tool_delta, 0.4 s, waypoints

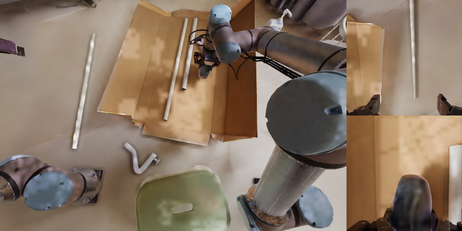R 160 683 533, 1 100 5, -98 0 19, 59. L -473 326 316, 1 86 50, -100 -1 3, 88. Camera 756, -2 94 35, 100 2 0

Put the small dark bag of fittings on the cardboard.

R502499537500500499460 L500500500500500500501
